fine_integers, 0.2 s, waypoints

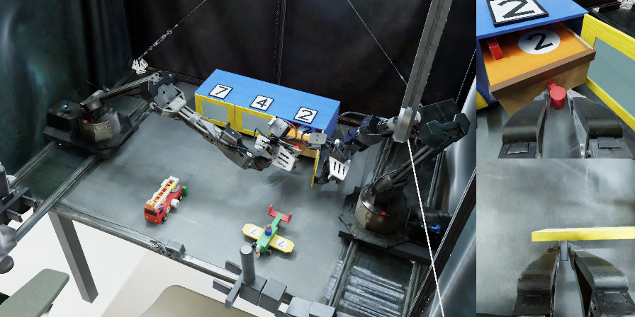R 77 -282 41, -6 45 -89, 99 15 1, 8. L 141 -173 70, 85 -39 -35, -41 -91 2, 18. Camera -963 -468 1076, 67 30 -68, 41 -91 0
7661,-28204,4110,-17941,-20918,-4405,790,14134,-17277,6982,23392,-4809,16203,1799

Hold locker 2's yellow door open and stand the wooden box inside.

7599,-28360,3929,-17959,-20943,-4338,452,17310,-17052,6538,23478,-5022,16300,0
